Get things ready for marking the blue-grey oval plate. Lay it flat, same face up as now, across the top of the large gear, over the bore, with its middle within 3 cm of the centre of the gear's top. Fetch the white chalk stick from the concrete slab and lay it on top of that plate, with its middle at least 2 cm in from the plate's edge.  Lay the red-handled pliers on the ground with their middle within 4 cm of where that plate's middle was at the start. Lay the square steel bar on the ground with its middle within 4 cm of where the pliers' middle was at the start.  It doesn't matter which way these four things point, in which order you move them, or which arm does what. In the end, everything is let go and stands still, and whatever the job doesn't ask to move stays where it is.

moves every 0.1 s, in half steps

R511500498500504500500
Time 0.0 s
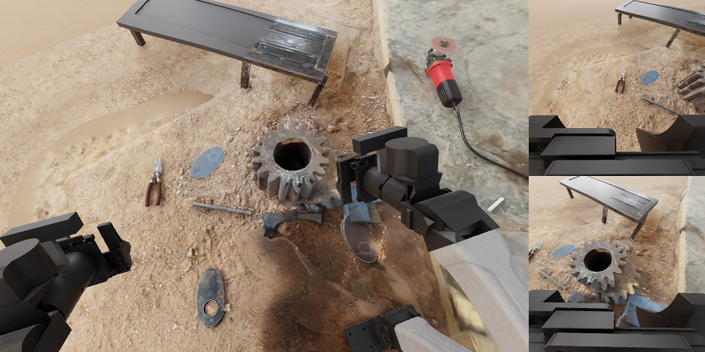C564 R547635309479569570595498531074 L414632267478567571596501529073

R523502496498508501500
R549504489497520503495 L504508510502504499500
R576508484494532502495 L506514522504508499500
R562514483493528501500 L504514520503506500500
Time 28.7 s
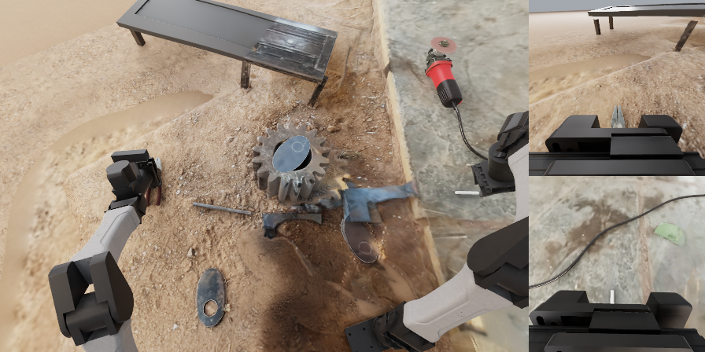C564 R645658314560580496496498400036 L400688344492548587600500510019

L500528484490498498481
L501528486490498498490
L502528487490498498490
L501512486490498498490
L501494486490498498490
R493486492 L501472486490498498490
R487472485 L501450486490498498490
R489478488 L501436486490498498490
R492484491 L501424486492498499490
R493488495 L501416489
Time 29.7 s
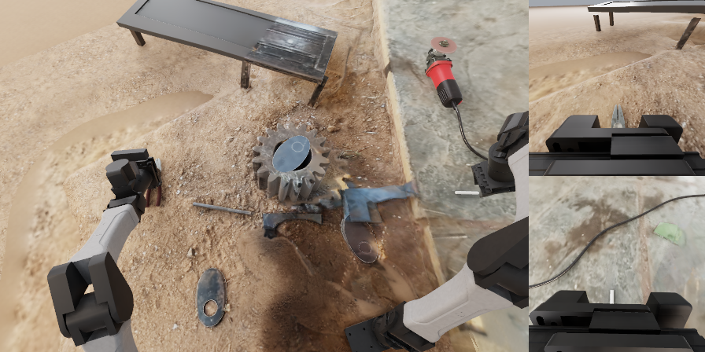C564 R645658314560580496496498400036 L400688343492552585599499510019

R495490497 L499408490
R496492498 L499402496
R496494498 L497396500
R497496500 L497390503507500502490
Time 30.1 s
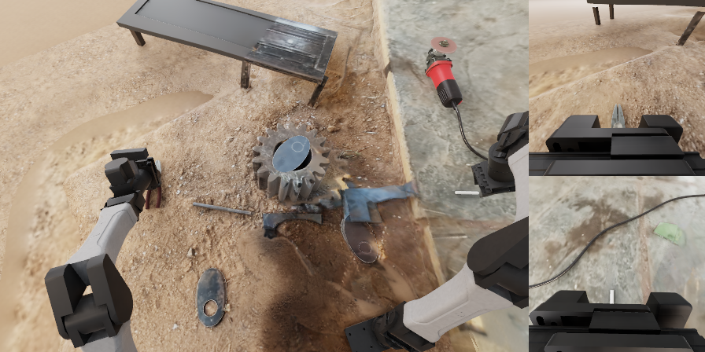C564 R645658314560580496496498400036 L400688341492556583599499510019

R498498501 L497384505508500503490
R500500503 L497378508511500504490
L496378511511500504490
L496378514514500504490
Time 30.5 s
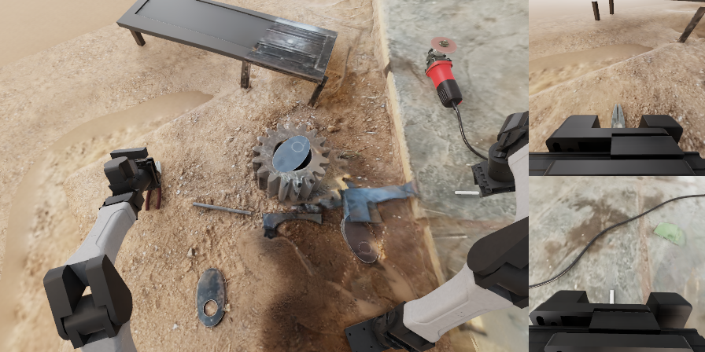C564 R645658314560580496496498400036 L401688340493558581599498511019

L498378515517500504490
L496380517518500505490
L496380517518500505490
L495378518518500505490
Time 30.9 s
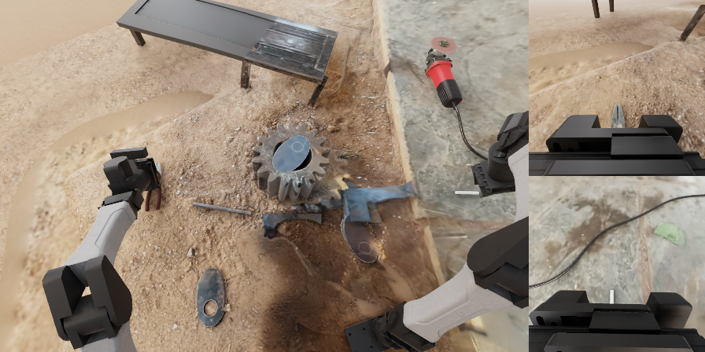C564 R645658314560580496496498400036 L401688339493560579599498511019

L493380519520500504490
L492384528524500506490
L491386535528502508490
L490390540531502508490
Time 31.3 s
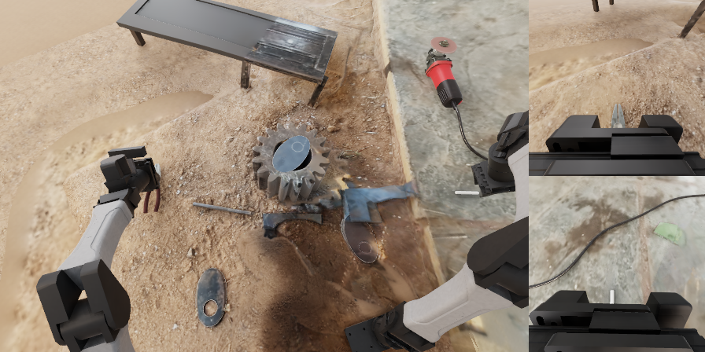C564 R645658314560580496496498400036 L401684337493563578599497511019

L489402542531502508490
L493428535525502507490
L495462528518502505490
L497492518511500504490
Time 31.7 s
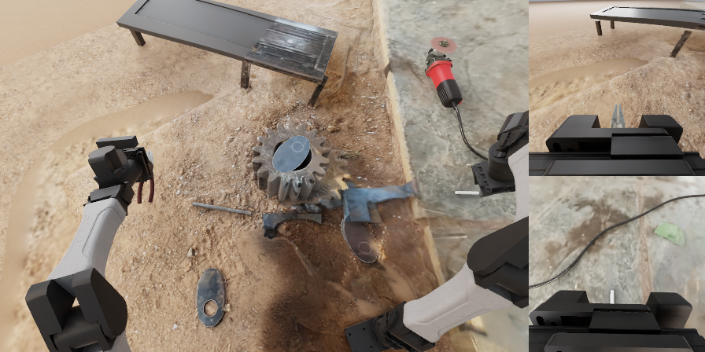C564 R645658314560580496496498400036 L400672341492554584599499511019

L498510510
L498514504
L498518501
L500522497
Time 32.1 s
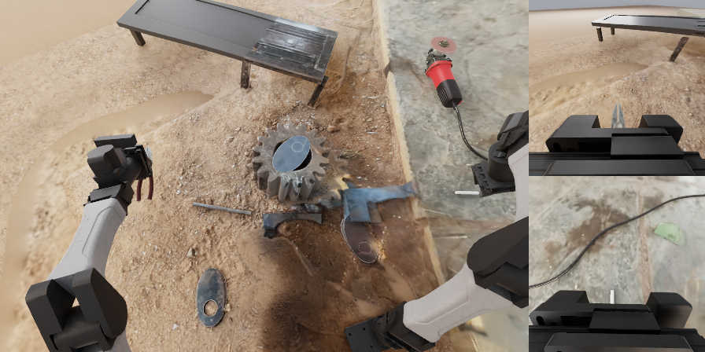C564 R645658314560580496496498400036 L400670343491551586599500511019

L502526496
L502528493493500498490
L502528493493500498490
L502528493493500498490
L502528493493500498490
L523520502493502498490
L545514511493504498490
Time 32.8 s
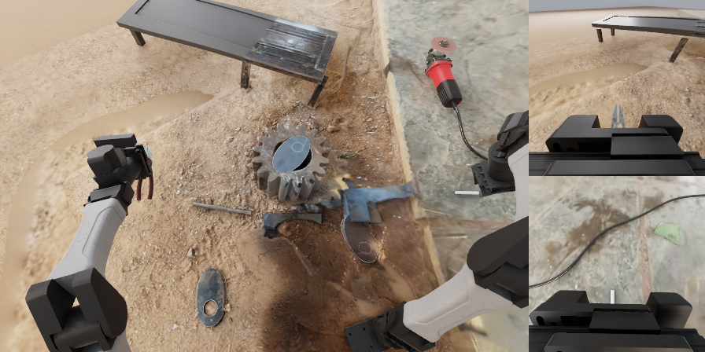C564 R645658314560580496496498400036 L400670343491550586599500510019

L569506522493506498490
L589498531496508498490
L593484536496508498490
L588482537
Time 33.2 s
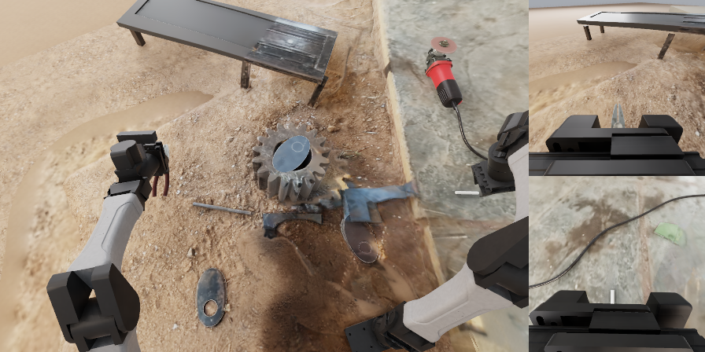C564 R645658314560580496496498400036 L414671348497552586600500504019

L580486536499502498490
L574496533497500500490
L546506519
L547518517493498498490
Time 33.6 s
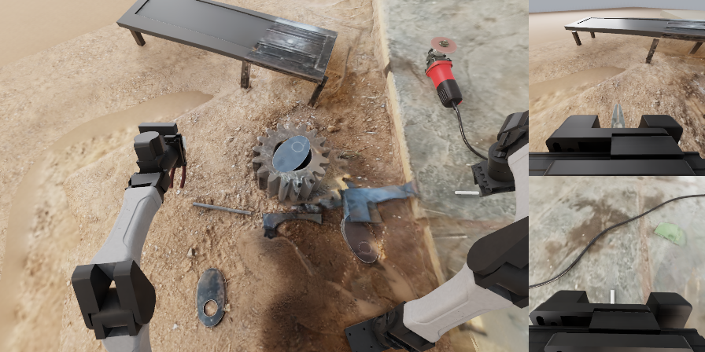C564 R645658314560580496496498400036 L427670353500550586600500500019

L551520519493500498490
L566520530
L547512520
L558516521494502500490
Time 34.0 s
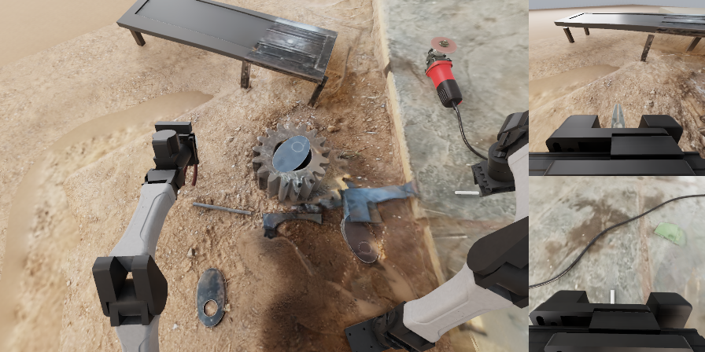C564 R645658314560580496496498400036 L435674357502551586600500498019

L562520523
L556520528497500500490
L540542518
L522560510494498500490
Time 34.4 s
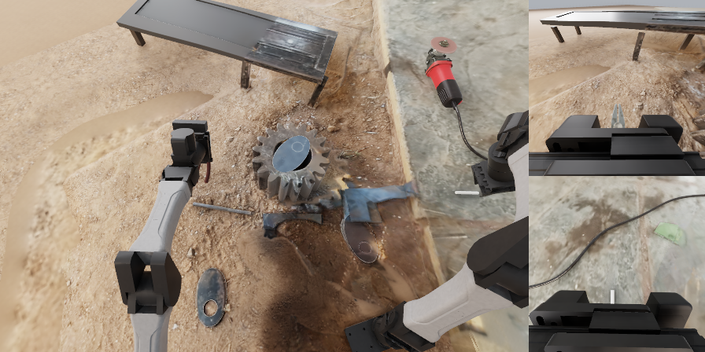C564 R645658314560580496496498400036 L445679361504551586600500495019

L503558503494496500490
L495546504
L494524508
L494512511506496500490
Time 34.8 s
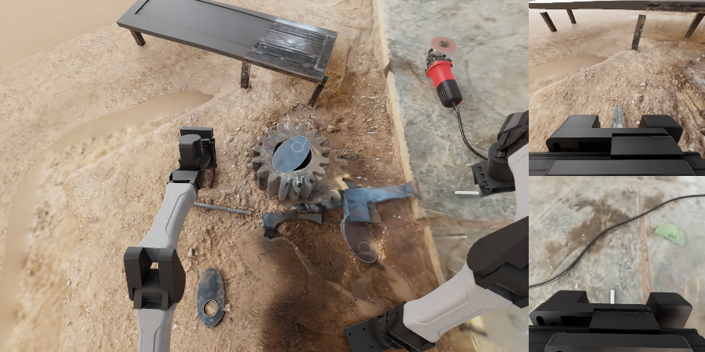C564 R645658314560580496496498400036 L446687361505554584600499495019

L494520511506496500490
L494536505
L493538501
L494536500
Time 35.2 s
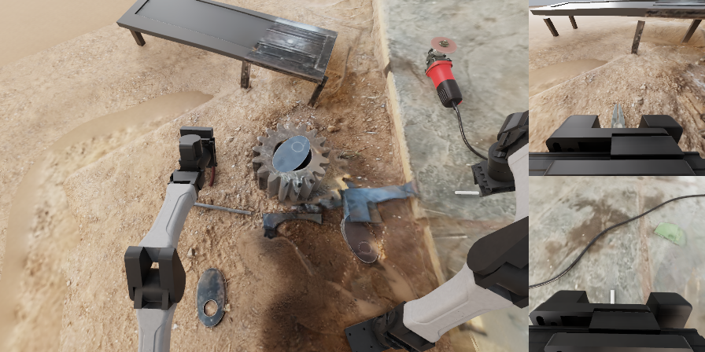C564 R645658314560580496496498400036 L446686362505551586600499495019

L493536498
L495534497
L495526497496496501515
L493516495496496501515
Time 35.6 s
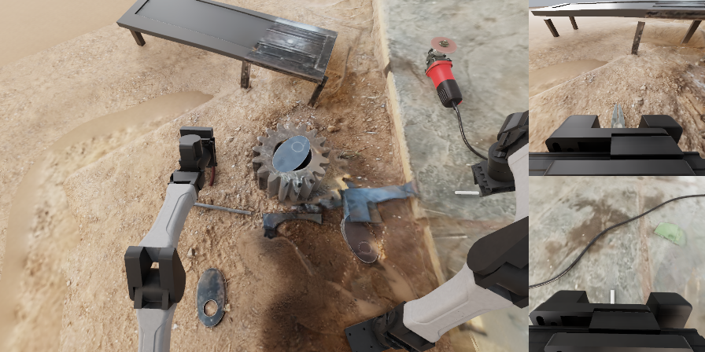C564 R645658314560580496496498400036 L446686362504550586600499495027

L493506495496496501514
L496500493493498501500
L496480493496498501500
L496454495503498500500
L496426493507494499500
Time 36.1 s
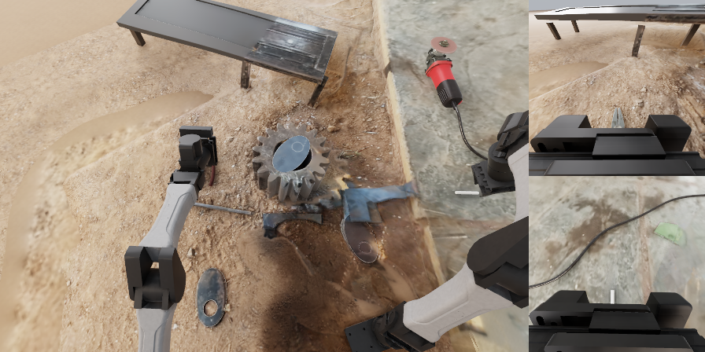C564 R645658314560580496496498400036 L446685363504549587600500496033

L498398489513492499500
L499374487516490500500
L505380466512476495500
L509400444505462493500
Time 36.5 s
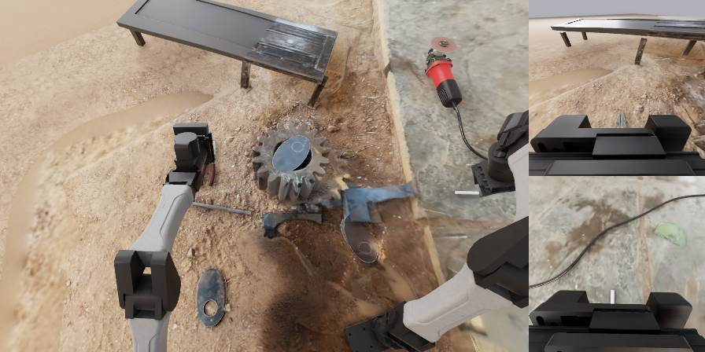C564 R645658314560580496496498400036 L444675360498545589600499503033

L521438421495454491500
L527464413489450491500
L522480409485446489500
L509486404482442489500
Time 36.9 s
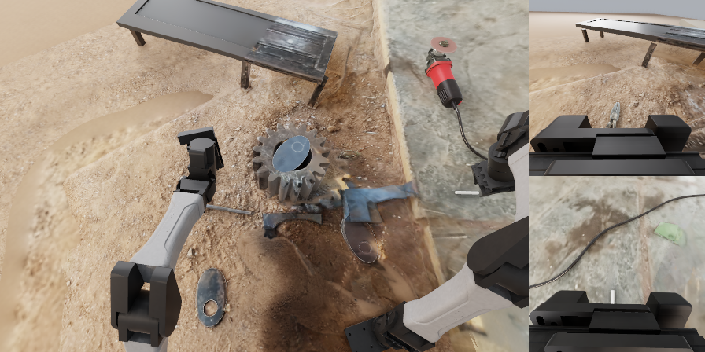C564 R645658314560580496496498400036 L451671349481548586597495524033

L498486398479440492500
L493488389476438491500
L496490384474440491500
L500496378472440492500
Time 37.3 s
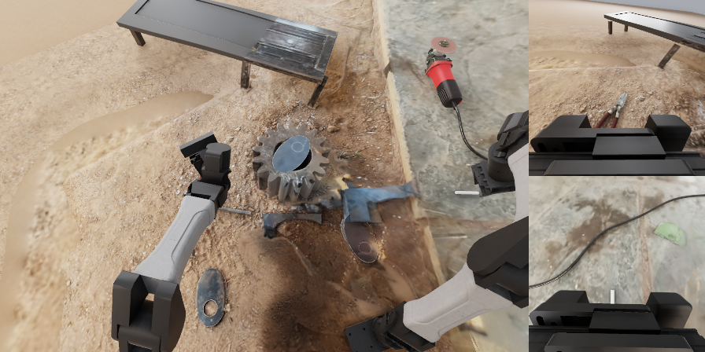C564 R645658314560580496496498400036 L453670339463554576587491549033

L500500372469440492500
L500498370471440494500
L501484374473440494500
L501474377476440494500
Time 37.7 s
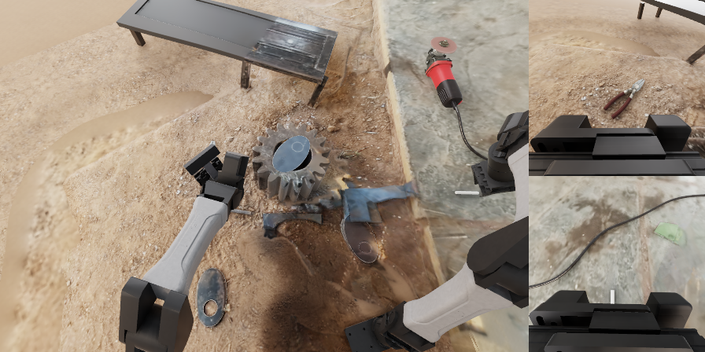C564 R645658314560580496496498400036 L457672325448563558570492571033

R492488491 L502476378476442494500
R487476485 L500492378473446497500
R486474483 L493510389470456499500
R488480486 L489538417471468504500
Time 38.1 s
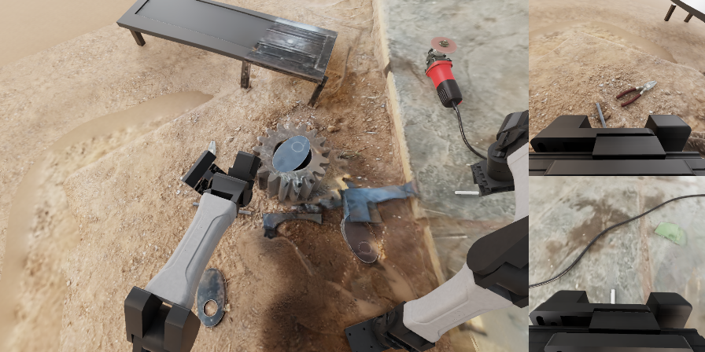C564 R644658314560580496496498400036 L460667315442568544551490585033

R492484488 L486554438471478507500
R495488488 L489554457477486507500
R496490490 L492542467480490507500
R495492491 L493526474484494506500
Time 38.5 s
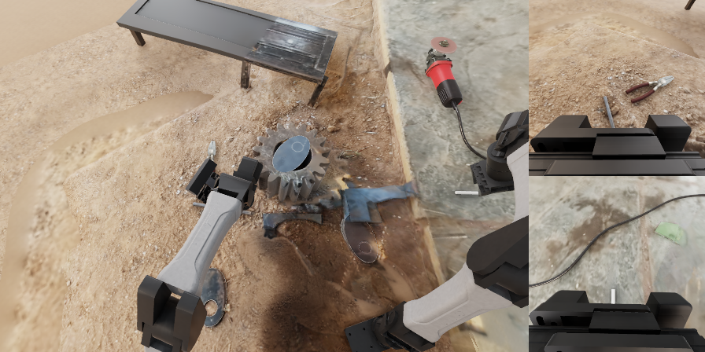C564 R644658314560580496496498400036 L459675312438571535545495589033

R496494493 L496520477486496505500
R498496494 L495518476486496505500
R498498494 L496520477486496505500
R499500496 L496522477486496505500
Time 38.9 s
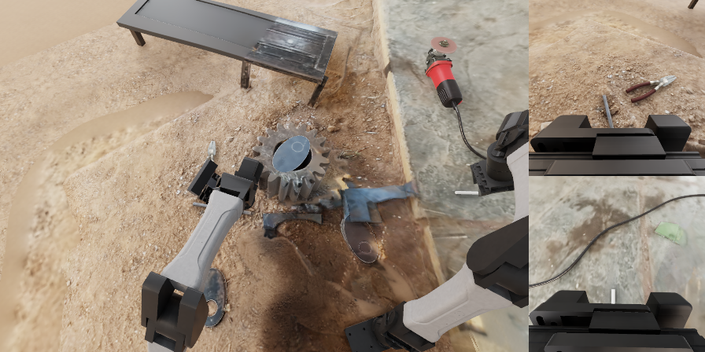C564 R644658314560580496496498400036 L459677312438571534543495590033

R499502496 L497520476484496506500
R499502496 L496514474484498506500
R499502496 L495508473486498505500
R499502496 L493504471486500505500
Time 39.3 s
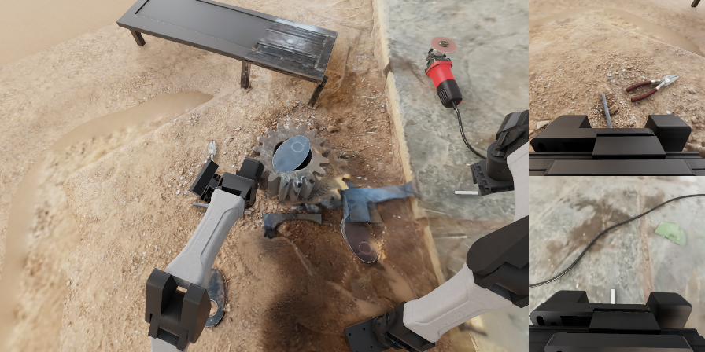C564 R644658315560580496496498400036 L460679313438571533542495591033

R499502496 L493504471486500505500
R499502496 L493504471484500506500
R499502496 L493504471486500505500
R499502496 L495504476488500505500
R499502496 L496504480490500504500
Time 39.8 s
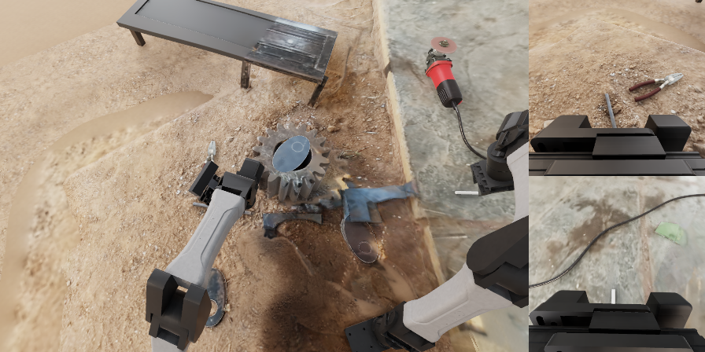C564 R644658315560580496496498400036 L459679310437571530542499591033

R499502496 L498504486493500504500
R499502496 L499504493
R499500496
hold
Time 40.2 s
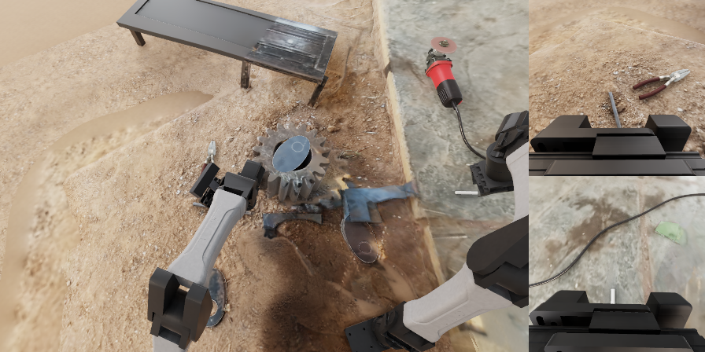C564 R644658314560580496496498400036 L459680308436572527542503591033

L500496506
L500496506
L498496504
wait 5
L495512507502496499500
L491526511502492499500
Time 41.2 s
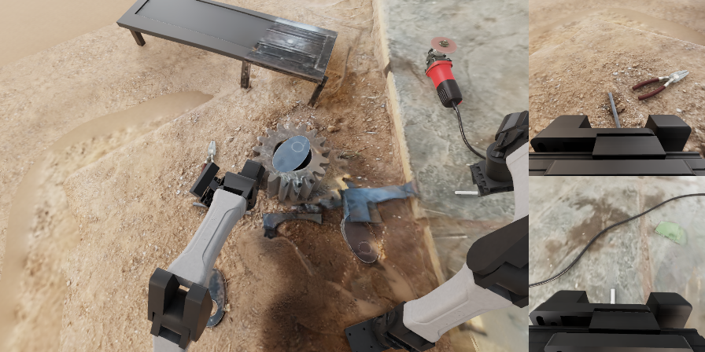C564 R644658314560580496496498400036 L459680309436571528542502591033

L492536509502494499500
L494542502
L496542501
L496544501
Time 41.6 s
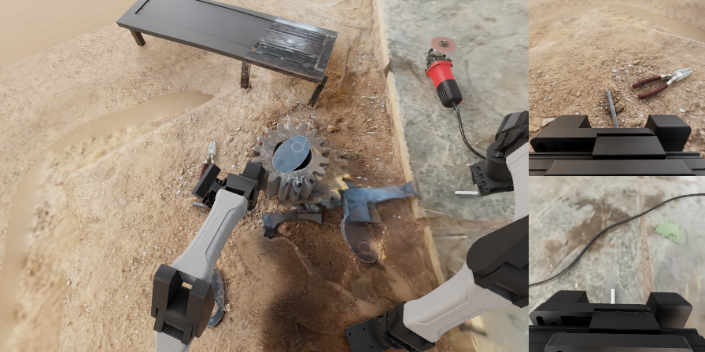C564 R644658314560580496496498400036 L459684310435571527541502591033

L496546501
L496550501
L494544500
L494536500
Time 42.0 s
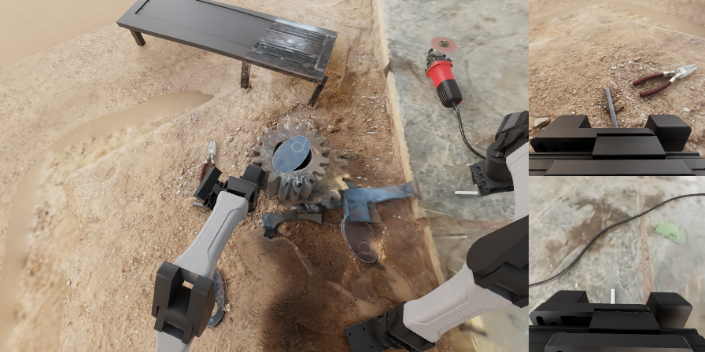C564 R644658314560580496496498400036 L459687310436571528541501591033

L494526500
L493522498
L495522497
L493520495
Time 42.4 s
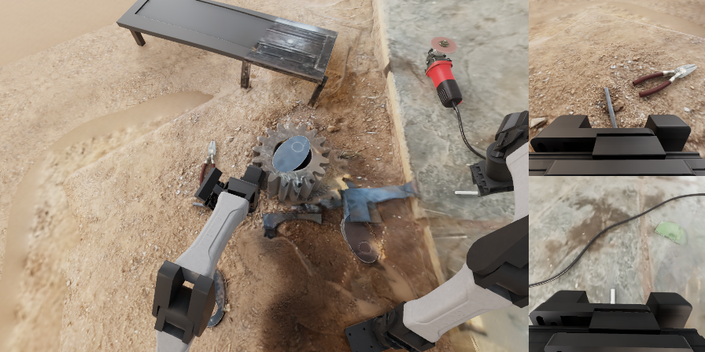C564 R644658314560580496496498400036 L459688310435571528541501591033

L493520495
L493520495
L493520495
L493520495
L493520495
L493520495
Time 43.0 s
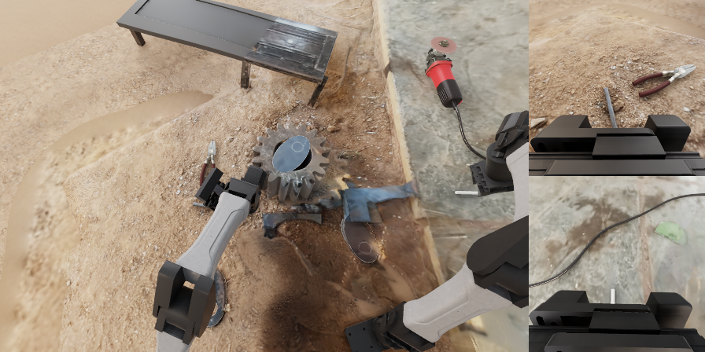C564 R644658314560580496496498400036 L459688310435570529541501591033

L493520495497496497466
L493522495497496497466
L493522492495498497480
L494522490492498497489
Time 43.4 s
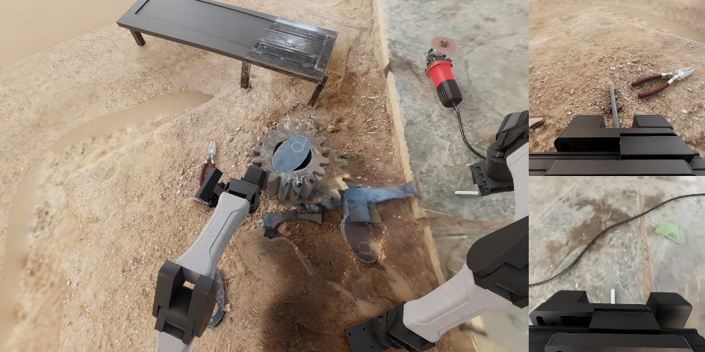C564 R644658314560580496496498400036 L459688311434569530540499592011

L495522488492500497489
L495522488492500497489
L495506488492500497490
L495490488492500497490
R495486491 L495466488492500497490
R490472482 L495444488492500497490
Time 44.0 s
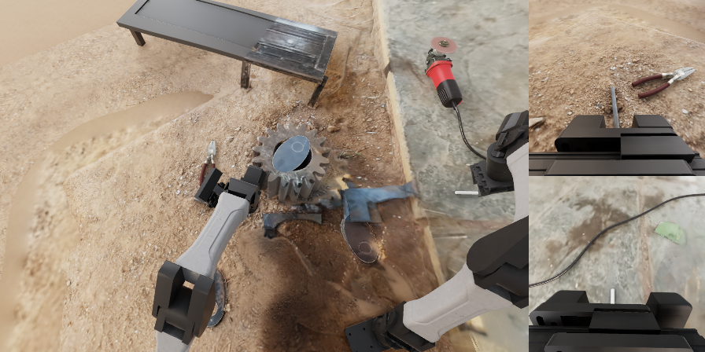C564 R644658314560580496496498400036 L459688311435570529540499592009

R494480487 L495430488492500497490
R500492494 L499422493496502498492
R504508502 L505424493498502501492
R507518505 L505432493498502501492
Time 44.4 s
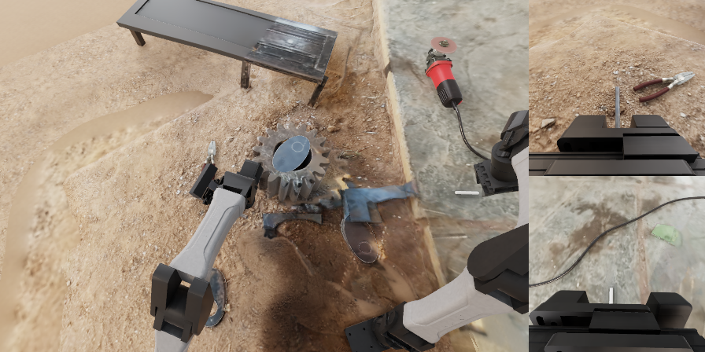C564 R643654313561579497496499400036 L458682310435572526538501592008

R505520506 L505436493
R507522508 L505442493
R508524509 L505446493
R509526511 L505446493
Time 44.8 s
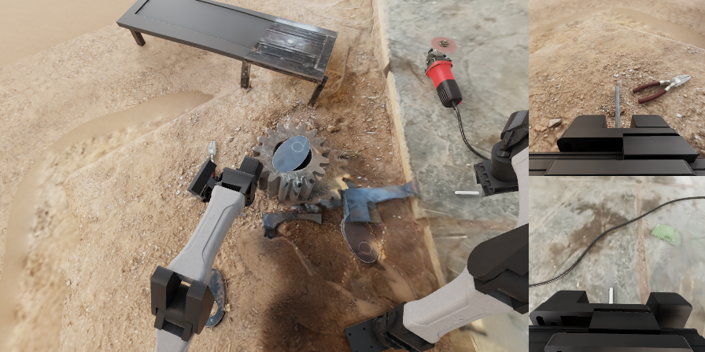C564 R643654313561579497496499400036 L458679310435572526538502592008

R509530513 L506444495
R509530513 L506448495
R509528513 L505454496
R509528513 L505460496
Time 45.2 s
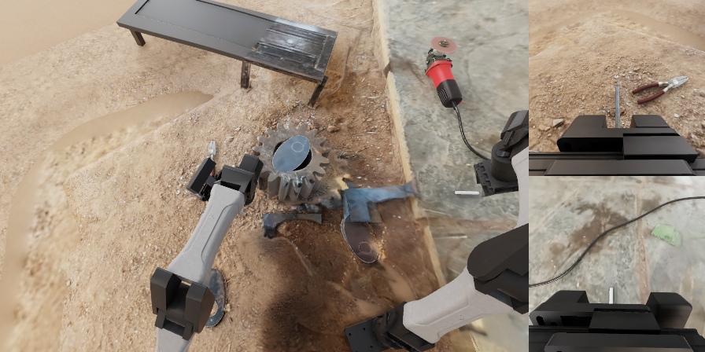C564 R643654313561579497496499400036 L458677310435572525538502592008

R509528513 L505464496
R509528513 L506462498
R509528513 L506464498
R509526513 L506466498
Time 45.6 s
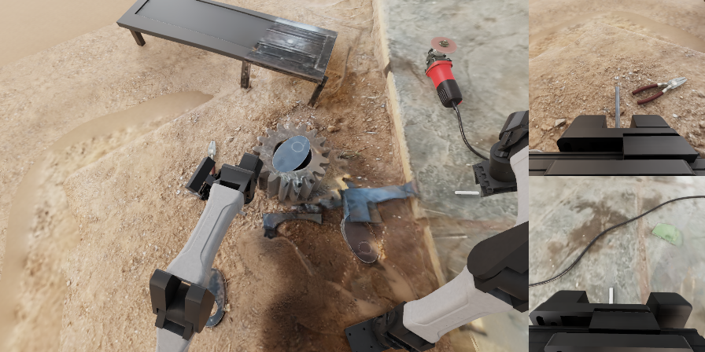C564 R644656313560580496496498400036 L458675310435572525538502592008

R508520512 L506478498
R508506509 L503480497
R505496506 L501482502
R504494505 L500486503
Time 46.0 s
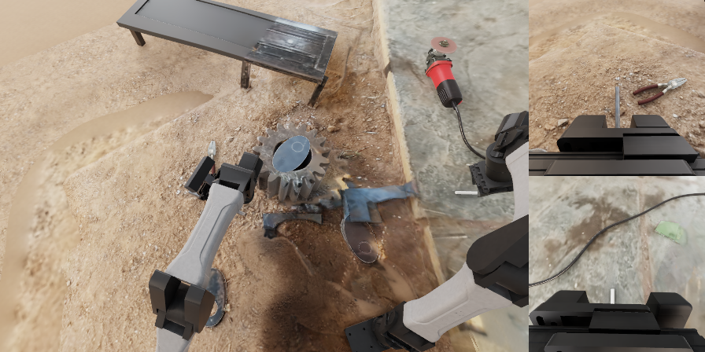C564 R644659314560580496496498400036 L457674309435572525538503592008

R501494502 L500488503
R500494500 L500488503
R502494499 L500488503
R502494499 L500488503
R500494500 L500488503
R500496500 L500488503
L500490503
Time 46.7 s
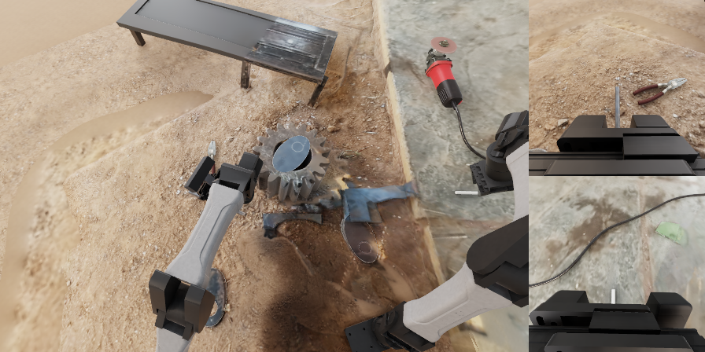C564 R644658315560580496496498400036 L457674309435572525538503592008

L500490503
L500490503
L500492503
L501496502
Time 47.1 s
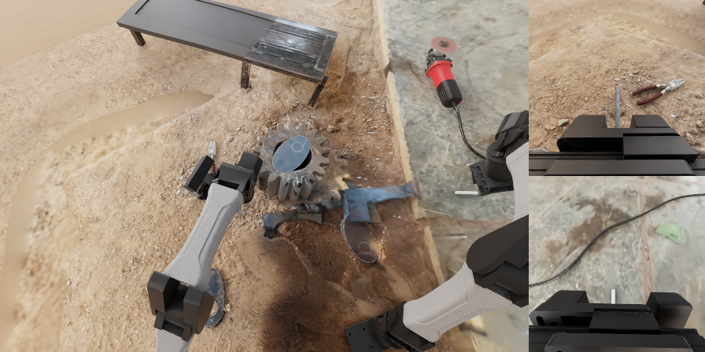C564 R644658315560580496496498400036 L457672309435572526538502592008

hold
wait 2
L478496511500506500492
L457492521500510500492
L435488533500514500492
